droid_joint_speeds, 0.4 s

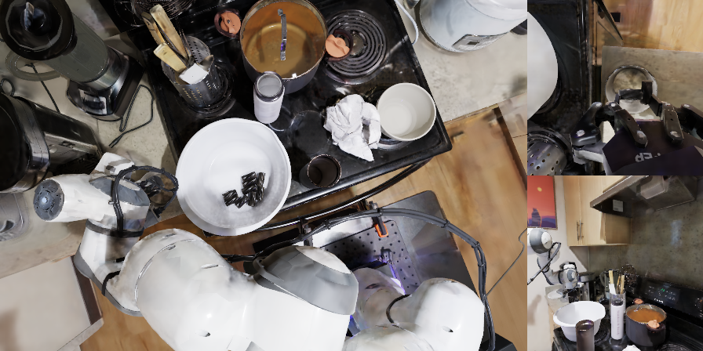R joints 48 43 -4 -94 -6 130 46, 483 449 42, 0 -15 -99, -4 99 -15, 53. Camera 351 167 916, 6 -3 -100, -37 -93 0

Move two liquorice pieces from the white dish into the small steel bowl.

[0.00, 0.00, 0.00, 0.00, 0.00, 0.00, 0.00, 0.85]
